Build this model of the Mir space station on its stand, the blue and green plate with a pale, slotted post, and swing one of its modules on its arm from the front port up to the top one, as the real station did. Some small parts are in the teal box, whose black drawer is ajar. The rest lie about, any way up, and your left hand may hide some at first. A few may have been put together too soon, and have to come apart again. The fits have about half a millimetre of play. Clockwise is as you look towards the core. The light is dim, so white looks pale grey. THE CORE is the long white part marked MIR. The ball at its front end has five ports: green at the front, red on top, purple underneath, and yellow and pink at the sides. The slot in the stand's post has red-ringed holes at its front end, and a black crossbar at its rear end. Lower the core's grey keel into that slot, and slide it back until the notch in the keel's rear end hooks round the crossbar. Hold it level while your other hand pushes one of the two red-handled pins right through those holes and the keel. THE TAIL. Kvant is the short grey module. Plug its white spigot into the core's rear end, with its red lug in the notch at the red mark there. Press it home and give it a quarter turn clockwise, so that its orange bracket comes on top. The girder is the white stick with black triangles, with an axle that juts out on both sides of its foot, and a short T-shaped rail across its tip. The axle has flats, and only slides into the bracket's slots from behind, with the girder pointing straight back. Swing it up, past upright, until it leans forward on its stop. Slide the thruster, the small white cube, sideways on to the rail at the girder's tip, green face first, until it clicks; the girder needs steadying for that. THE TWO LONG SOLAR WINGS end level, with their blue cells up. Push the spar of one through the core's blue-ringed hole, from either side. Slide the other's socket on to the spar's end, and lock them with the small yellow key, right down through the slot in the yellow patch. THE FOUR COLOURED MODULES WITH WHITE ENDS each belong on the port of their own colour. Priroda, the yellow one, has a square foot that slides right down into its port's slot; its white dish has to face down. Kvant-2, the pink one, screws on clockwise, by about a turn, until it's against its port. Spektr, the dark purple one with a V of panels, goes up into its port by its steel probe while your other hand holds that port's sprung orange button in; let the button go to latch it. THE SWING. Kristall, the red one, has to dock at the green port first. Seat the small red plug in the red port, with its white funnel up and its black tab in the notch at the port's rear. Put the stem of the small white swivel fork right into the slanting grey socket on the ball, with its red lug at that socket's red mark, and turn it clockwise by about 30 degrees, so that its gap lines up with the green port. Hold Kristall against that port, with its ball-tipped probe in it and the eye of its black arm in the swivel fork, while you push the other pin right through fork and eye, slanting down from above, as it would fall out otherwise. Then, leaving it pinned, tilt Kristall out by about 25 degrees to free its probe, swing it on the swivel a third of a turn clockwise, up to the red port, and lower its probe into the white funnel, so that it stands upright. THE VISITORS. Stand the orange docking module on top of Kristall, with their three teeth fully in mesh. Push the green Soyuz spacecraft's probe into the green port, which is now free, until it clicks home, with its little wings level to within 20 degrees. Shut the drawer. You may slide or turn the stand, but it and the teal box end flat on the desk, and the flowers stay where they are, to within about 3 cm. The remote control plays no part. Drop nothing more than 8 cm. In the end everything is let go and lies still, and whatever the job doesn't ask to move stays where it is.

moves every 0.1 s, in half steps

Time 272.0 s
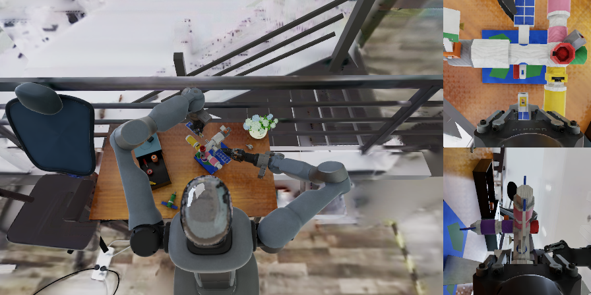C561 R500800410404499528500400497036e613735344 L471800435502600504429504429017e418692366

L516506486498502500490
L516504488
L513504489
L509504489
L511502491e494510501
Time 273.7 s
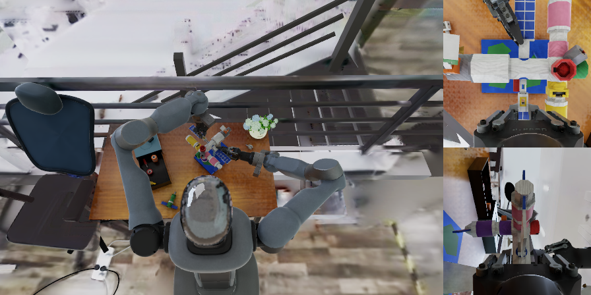C561 R494799412404498528502400499036e610737347 L475801431503600502429503430017e418694367

R489502505
R485502504
R487502505
R487502505
R487504505
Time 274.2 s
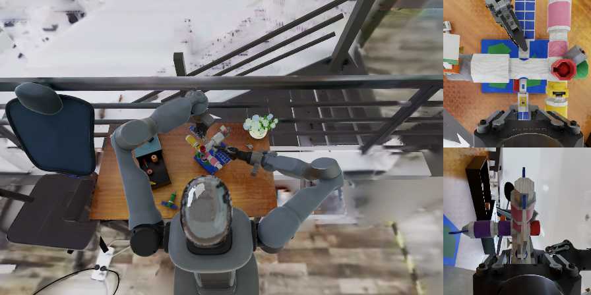C561 R491799413404498528502400499036e609738349 L475801431503600502429503430017e418693367

R492504503e500510498
R498504502500500500465e502508496
R502502500500502500464
R502502500500500500475
R500500500500500500487
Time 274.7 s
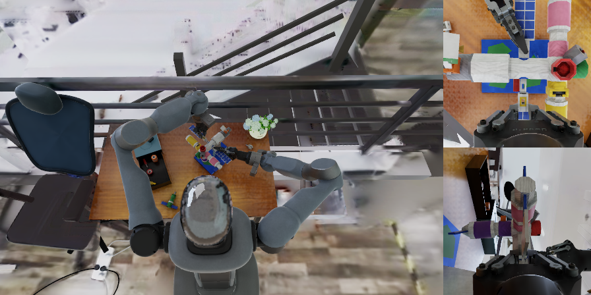C561 R490800413404498528502400499014e609739349 L475801431503600502429503430017e418693367

R500502502500500500487
R500502502500500500487
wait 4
L500500500500502502490
L500498500501502506490
L502498496
L507498495
L507502493
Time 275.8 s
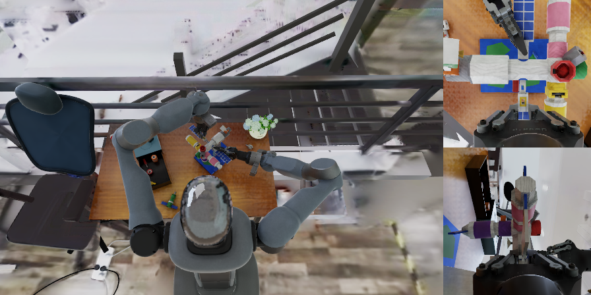C561 R490800413404497528502400499014e608739349 L475801430501600502429502430017e419693367

L509502493
L511502489
L512500487
L514500485
L511502489e498508504
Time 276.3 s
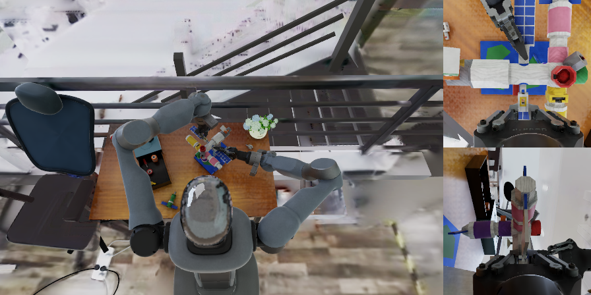C561 R490800413404497528502400499014e608739349 L477801429500600503429502430017e420692366

L512502487e496510504
L512502487
L509500489
L507500493
L507502493
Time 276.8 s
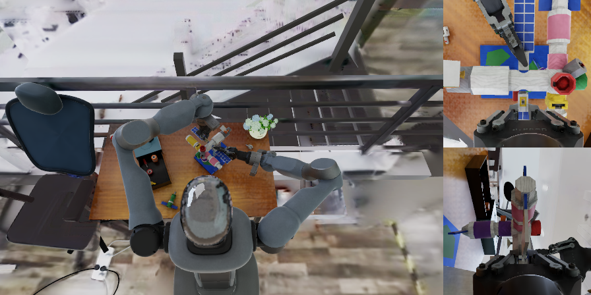C561 R490800413404497528502400499014e608739349 L479801427501600503429502430017e419693367

L507502491
L509500491
L509500489
L507500491
L507502493
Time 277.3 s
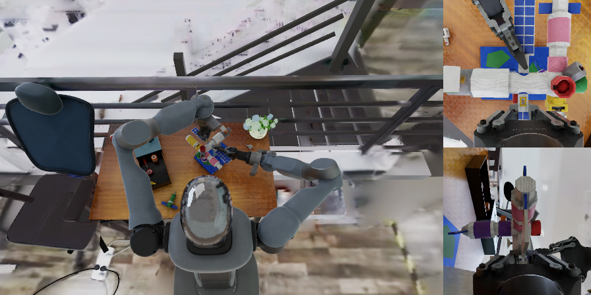C561 R490800413404497528502400499014e608739349 L479801426500600503429502430017e419693367

L505502495
L505500495
L505500495
L505502495
L505502495
L505500495
L505500495
L505502495
L505502495
L505500495
L505500495
L505502495
L505502495
L505500495
L505500495
L505502495
L505502495
L505500495
L505500495
L505502495
L505502495
L505500495
L505500495
R500500500500500498514 L505502495498502500514
R500500500500500498512 L505502495498502500512
R500500500500500500510 L505500495498502500510
R500496498 L504500496
R498496496 L504502496
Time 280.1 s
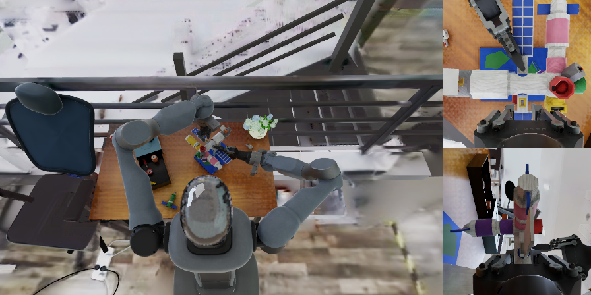C561 R490800414404498528502400499024e609739348 L479801426501600502429502430027e419692366

R496496496 L504502498
R496496496 L504500498
R521496488 L502474496
R546496481 L499446494500500500500
R557498480 L476446485500494496496
R548496481 L453466472498490496500
R536494484 L451484470496490498500
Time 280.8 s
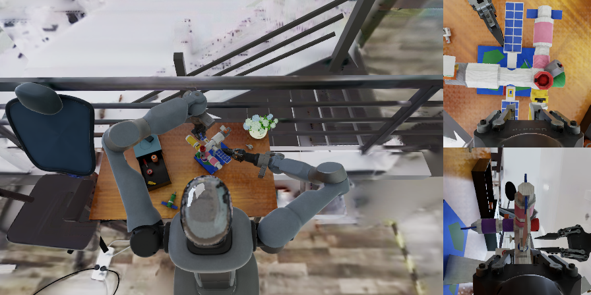C561 R501801411404498528502400499024e613737343 L473792422503600502432503426024e411688361

R532496486e519500472 L454488466496492498500
R532494486e520502470 L444488463496490496500
R536496486 L436486462496488496500e445476455
R523496491 L461490473498494498500e471476468
R509496495 L461490475498494498500
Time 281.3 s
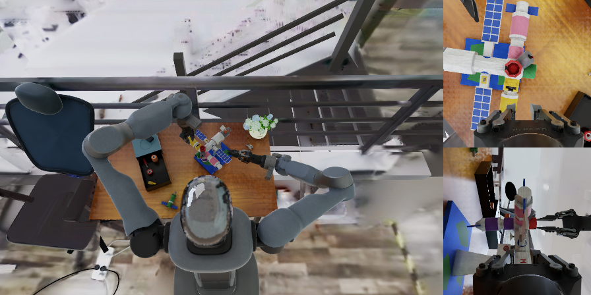C561 R509801409404498528502400499024e617737338 L461789416505600500439503421024e400684354

R500496496 L449488468496490496500
R498496496 L435486466496488496500
R498496496 L461490473496494498500
R498496496 L461492473496492498500e474484465
R498496496 L447488468496490496500e465482454
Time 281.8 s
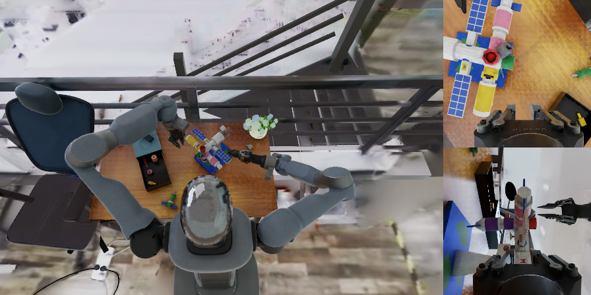C561 R509801408404498528502400499024e617737338 L448786408510599497447503415024e389682344

R498496496 L433486466498488496500
R498496496 L461490475498494498500
R498498498 L465514476498494498500
L455532475498490496500
L443544467496486496500e464514466
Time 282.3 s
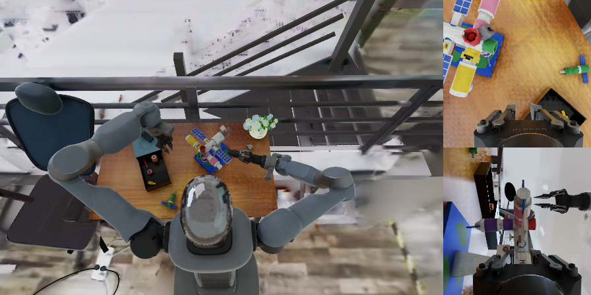C561 R509800408404498528502400499024e617737338 L435788401514599497455504411024e378684333

L468526478496492498500e484500480
L470528480496494498500
L460538479498490496500
L449550470496488496500
L468532478496492498500
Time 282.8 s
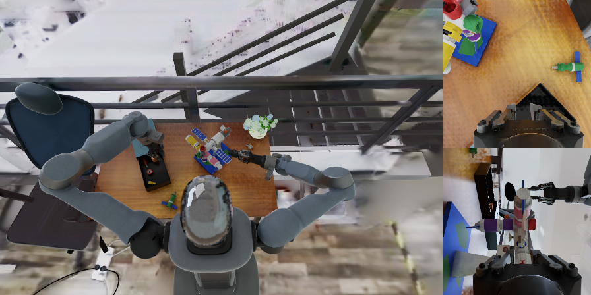C561 R509800408404498528502400499024e617737338 L425797395517598496464503407024e371688327

L470532480498492498500
L460540479498490496500
L449550470496488496500
L468532482498494498500
L470534478496494498500
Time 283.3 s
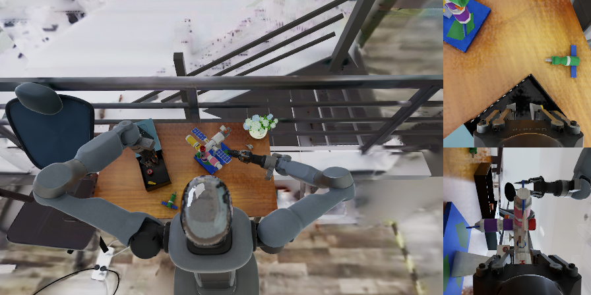C561 R509800408404498528502400499024e617737338 L416806390521598496471502404024e365694320

L460540477496490496500
L449552470496488496500
L466534484498492498500
L468532482496492498500
L460540481498490496500
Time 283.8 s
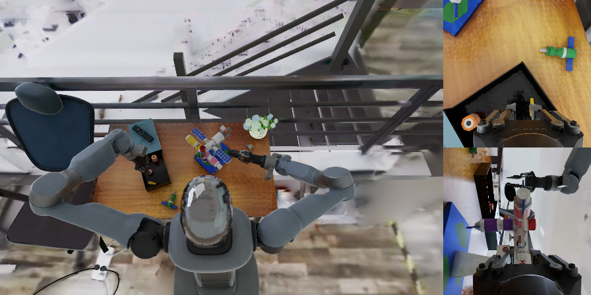C561 R509800408404498528502400499024e617737338 L407816385524597496479501402024e360701315

L453546474496488496500
L464534482496492498500
L481532492
L493532495500496500500
L495530491e496514502
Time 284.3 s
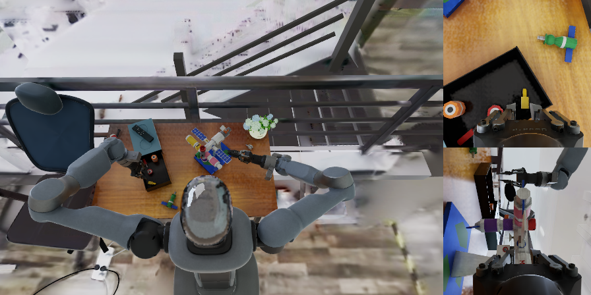C561 R509800408404498528502400499024e617737338 L401824382526596496485500401024e358705311

L497524494
Re497492506 L498518498
Re497490506 L498514502
L498512502
L498512502
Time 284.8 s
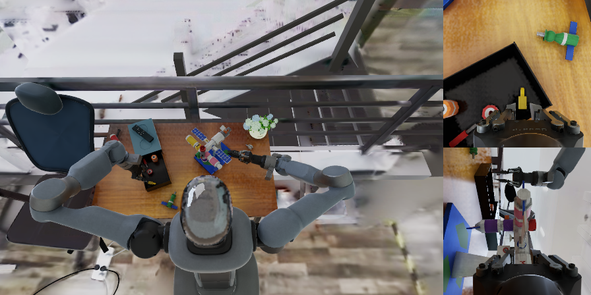C561 R509800408404498528502400499024e617736339 L401829380527596496486499401024e358707312

L498510502
L498510500500500500500
L500508502
L500504502
hold
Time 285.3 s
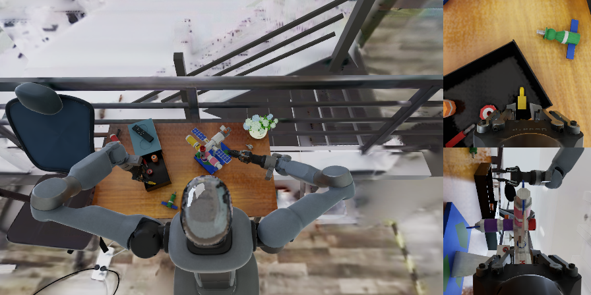C561 R509800408404498528502400499024e617736339 L401831380527596496486499401024e358707313

hold
hold
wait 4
L502516498
L506528497
L507530495
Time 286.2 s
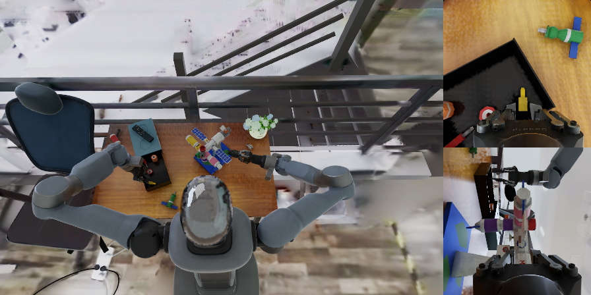C561 R509800408404498528502400499025e617736339 L402834380527596496486500401024e358708315

L506522497
L504514498
L504512498
L502510500
L502512498
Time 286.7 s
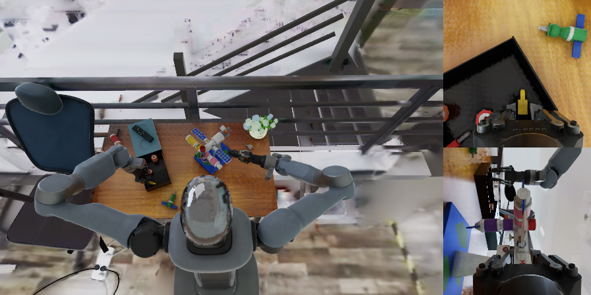C561 R509800408404498528502400499025e617736339 L403838380527596496486500401024e359708317

L504512500
L504510498
L502510498
L502508498
L502504500500500500475
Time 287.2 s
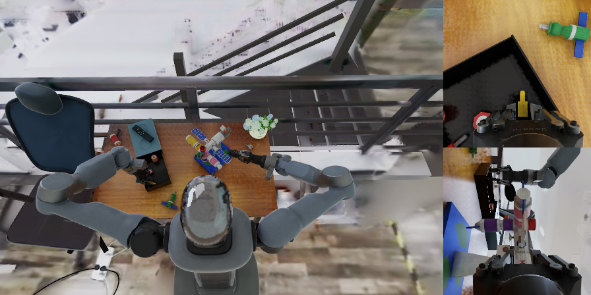C561 R509800408404498528502400499025e617736338 L403840379527596496486500401020e359709318

L500500502500500500475
L500500500500500500485
L500500500500500500485
L500500500500500500485
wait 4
R529500491491508489506 L500472498
R558502485482514480506 L500446498
R546496483485510486500 L502456500
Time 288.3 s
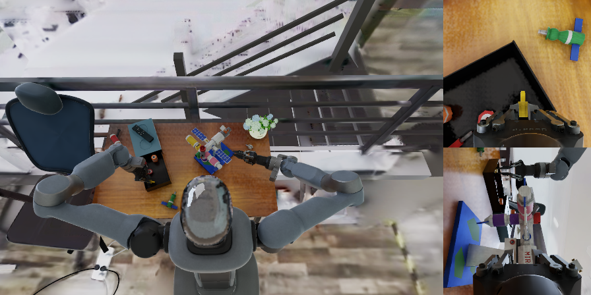C561 R516801407406508534493400507029e622731329 L403834380527596496486500401015e358708315

R532486484485510486500 L504456500
R542482485478514479500 L504442496500502500490
R537454490476516477500 L523434509512514503490
R515432496478516477500 L539442513521522507490
R500414502480514478500 L551446508523528507490e492504467
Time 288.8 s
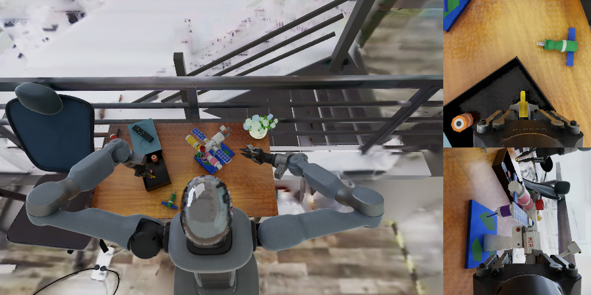C561 R525793406417535543476408530030e630723310 L408820382523597503475509404015e357706308

R496410504480514478500 L553448510523528507490
R495408505483514476500 L557446513524528505490
R498412504481514476500 L555446514526530505490
R500412504481514476500 L553446512525530507490
R501414508481514476500 L555444512525530507490
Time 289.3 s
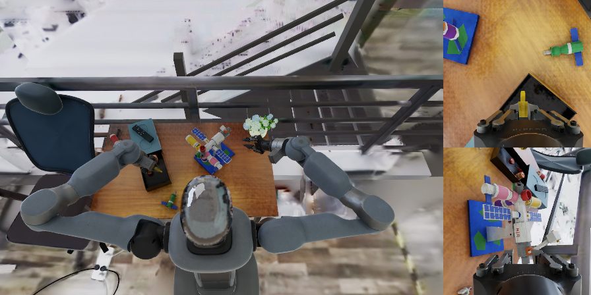C561 R526775408432559544464421550030e631720303 L418808386519597517453524415015e356705303

R501416508481514476500e490480551 L555444514525530507490
R503416510481516474500e482474564 L553446514525528507490
R503424512479516475500 L553446514525528509490
R503424512479516475500 L555446514525530509490
R504458519479518475500 L553444514525530507490
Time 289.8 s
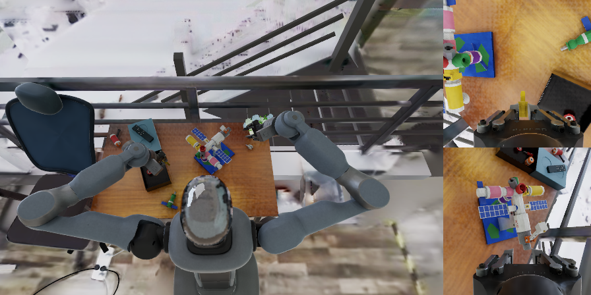C561 R527756410455581538457444571030e625710320 L431794391519592534431537437015e357702303

R497488522479518475500 L551446512525530507490
R494534519479516475500 L551446514525528509490
R490556521478516477500 L549450512523526509490
R495550511484510484500 L531466508516518504490e502498500
R492548513493506491500 L528470505514516504490e500500500
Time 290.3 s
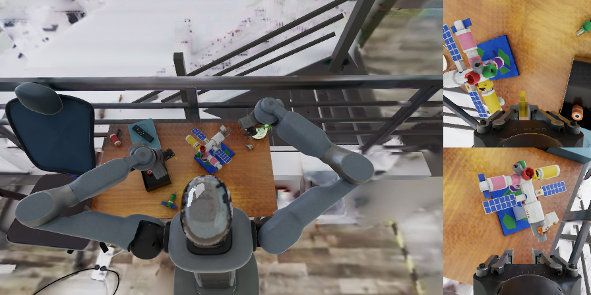C561 R525763415477594527459466585030e613699338 L443781395523585548417542464015e358698303

R492560517496504496500 L533464510517520506490
R491564511495502495500 L535466508515520506490
R497534506 L537460510517522506490
R500508502 L545450513523526507490
L551444514525528507490
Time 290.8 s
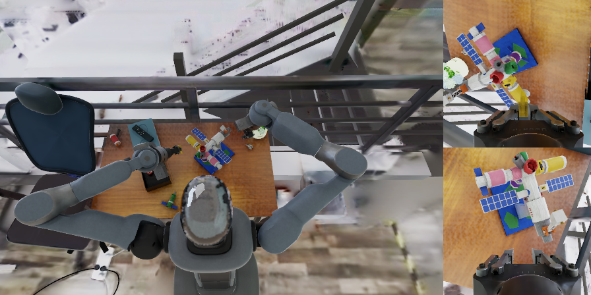C561 R523772417480595525460469586030e610700342 L453771399529577557410542489015e359695304

L551446512525528509490
Re499484494 L549452516525528509490
Re497482494 L551460514525528509490
L557484515525528509490
L563506515523528509490
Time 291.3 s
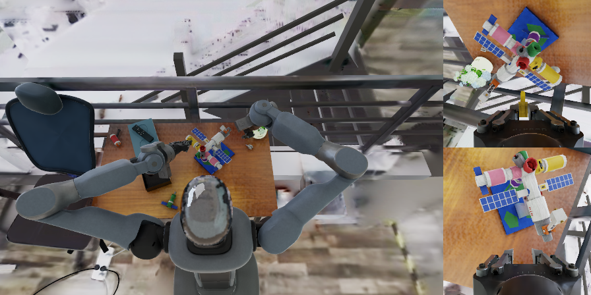C561 R524772417480595525460469586030e610698342 L467761404539565566408533522015e363691308

L563524513521528507490
L563528515523528507490e521494559
L563536513521528509490
L565534514521528509490
Re498486496 L562530519521526509490
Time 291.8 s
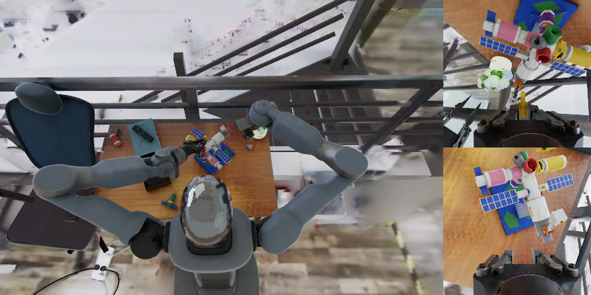C561 R523772417480595525460469586030e610698342 L484766409552553567416518551015e370688324

Re497484494 L560534519521526509490
L560534521523526509490
L558534523523526509490
L558534523523526509490
L558532525523526509490
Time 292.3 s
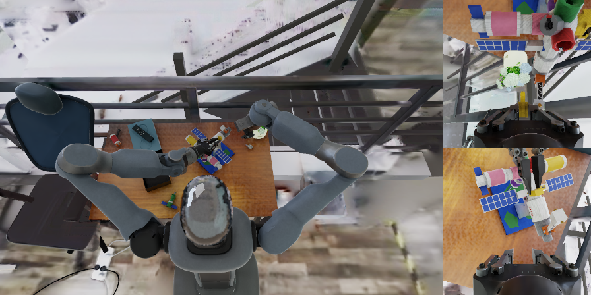C561 R523772417480595525460469586030e609696341 L500772413564543564430500571015e381687340

L558532523521526509490
L558532525523526509490e548522556
L552530524521524507490e545524549
L544524521517520506490
L534518520515514506490
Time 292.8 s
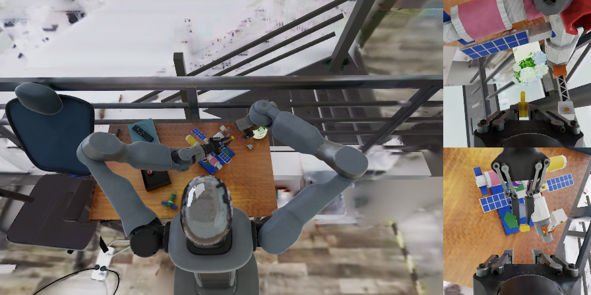C561 R523772417480595525460469586030e609696341 L515779417575537555449480584015e394691354

Re498488496 L517512512508508503490
Re496488496 L513510512506506503490
L515508510508508503490
L517510508508508503490e509518513
L513510508506506501490e503518510
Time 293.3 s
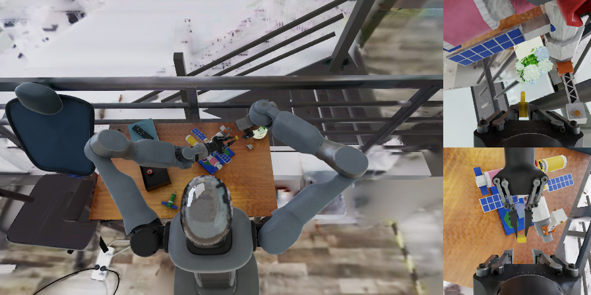C561 R523772417480595525460469586030e609694341 L520782420579535551457472586015e398694358

L511506505504504500490
L509504505506504501490
L509502505506506501490
L507504507
L507506505504504502490
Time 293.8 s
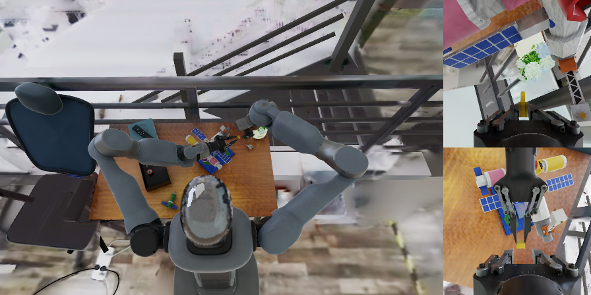C561 R523772417480595525460469586030e609694341 L523783421581533549460468586015e400696360

L506504501
Le492512501
Le490512499
hold
hold
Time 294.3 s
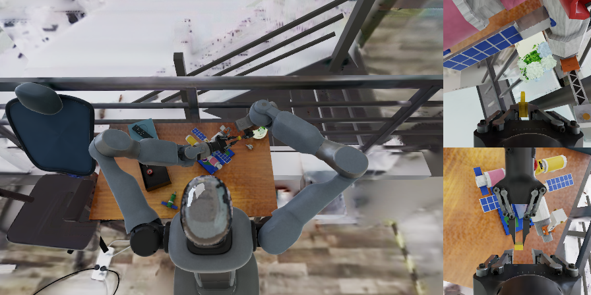C561 R523772417480595525460469586030e609695341 L524783421581533549462467586015e400697361

hold
R500514502500502500500
R500526502498504500500
R502528498
R500522500
R498520502500502500500
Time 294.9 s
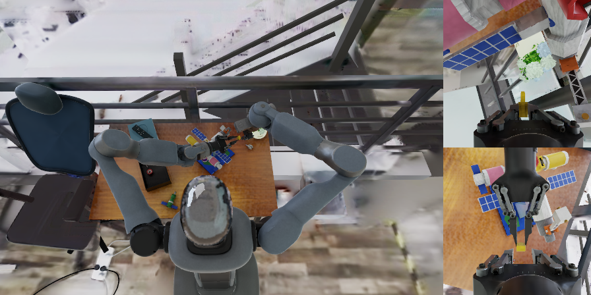C561 R523776418480595525462469587030e608696342 L524783421581533549461467586015e399697360

R498520502
R498514500
R498512500
R498512502
R500516502
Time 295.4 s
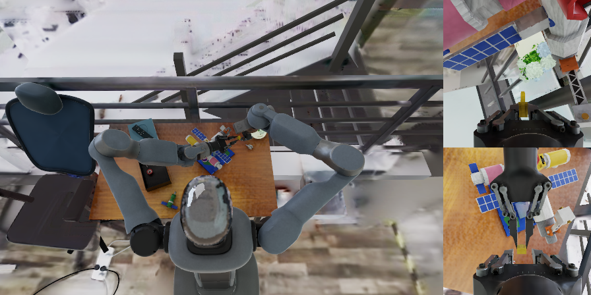C561 R522779418480595525462469587030e608697343 L524783421581533549461467586015e399697360

R500516502
R500510502
R500504500498500500470
R502502500500502500470
R502502498500500500480
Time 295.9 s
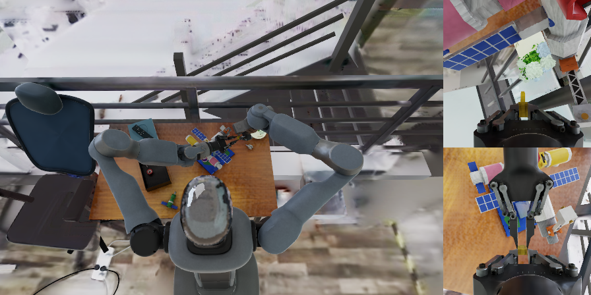C561 R522780419481595525462469587015e608697344 L524783421581533549461467586015e399697360

R500502500500500500485
R500502500500500500485
R502502500500500500486
hold
Re498492500
Re496492500
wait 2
